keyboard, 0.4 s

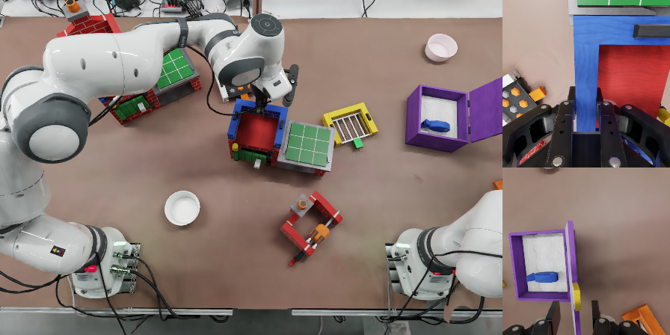R 865 739 507, -16 99 3, 96 17 -22, 36. L 34 862 499, 0 100 -1, -20 -1 -98, 23. Camera 1063, 0 95 32, 100 0 0

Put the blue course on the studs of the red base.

R> w1 x1 L> f11 x23
